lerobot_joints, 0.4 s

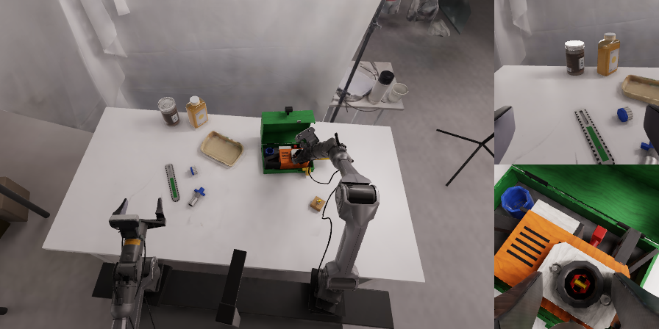R joints 16 121 -83 34 35 -60, 496 -225 86, 44 34 -83, 59 -80 -1, 55. L joints 4 2 -4 4 15 -3, 185 322 215, 98 10 -14, 9 -99 -5, 100. Camera -150 -30 1059, 51 2 -86, 6 -100 1
{"right_j1.pos": 16.4, "right_j2.pos": 120.7, "right_j3.pos": -82.6, "right_j4.pos": 34.2, "right_j5.pos": 35.1, "right_j6.pos": -59.7, "right_grip.pos": 55, "left_j1.pos": 4.1, "left_j2.pos": 1.9, "left_j3.pos": -3.8, "left_j4.pos": 3.6, "left_j5.pos": 14.5, "left_j6.pos": -3.2, "left_grip.pos": 100}

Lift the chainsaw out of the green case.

{"right_j1.pos": 16.8, "right_j2.pos": 120.8, "right_j3.pos": -83.5, "right_j4.pos": 33.8, "right_j5.pos": 35.1, "right_j6.pos": -59.2, "right_grip.pos": 0, "left_j1.pos": 4.1, "left_j2.pos": 1.9, "left_j3.pos": -3.8, "left_j4.pos": 3.6, "left_j5.pos": 14.5, "left_j6.pos": -3.2, "left_grip.pos": 100}
